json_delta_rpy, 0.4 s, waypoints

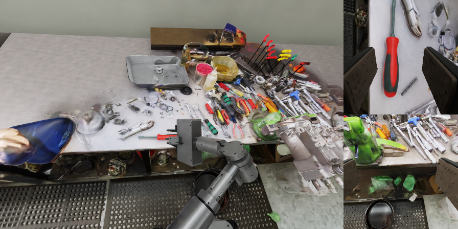R 371 -455 262, 79 -4 -61, -4 -100 0, 78. L 565 240 124, 45 42 -79, 87 0 49, 44. Camera 344 309 698, 49 -12 -86, -8 -99 10

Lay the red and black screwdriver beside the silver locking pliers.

{"done": true}
